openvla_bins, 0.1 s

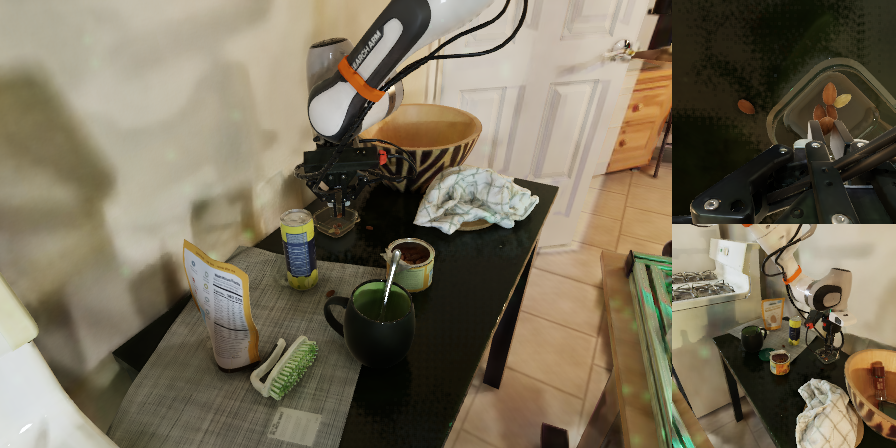R 7 -30 943, 6 82 57, -100 7 1, 13. Camera 540, -5 -84 -55

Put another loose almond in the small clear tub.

128 128 128 128 127 128 0
